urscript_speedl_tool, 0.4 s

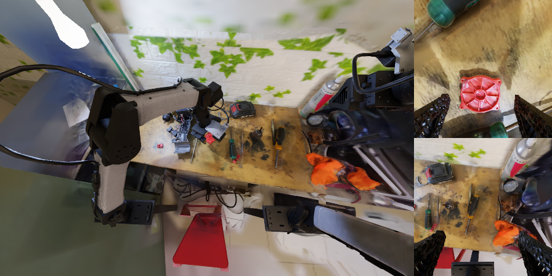R 354 264 224, 2 90 44, 100 1 -7, 94. L -7 535 283, 19 97 -15, -61 -1 -79, 81. Camera 561, -3 89 45, 100 3 0

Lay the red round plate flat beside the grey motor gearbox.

speedl(in_tool([0.000, 0.000, 0.000, 0.00, 0.00, 0.00]), a=5) # right
rq_move(0) # right
speedl(in_tool([0.003, 0.002, 0.002, -0.01, 0.00, 0.00]), a=5) # left
rq_move(33) # left
